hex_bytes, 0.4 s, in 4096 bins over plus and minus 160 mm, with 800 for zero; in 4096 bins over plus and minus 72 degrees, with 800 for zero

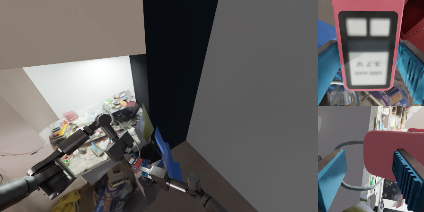R -100 700 303, -89 22 40, -20 -97 9, 45. L -154 628 329, 47 85 -25, -43 -3 -90, 51. Base. Camera 757, 0 58 81, 100 0 0

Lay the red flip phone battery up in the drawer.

7F09048F47FB7FC80963F800800800800800800DBF800800800
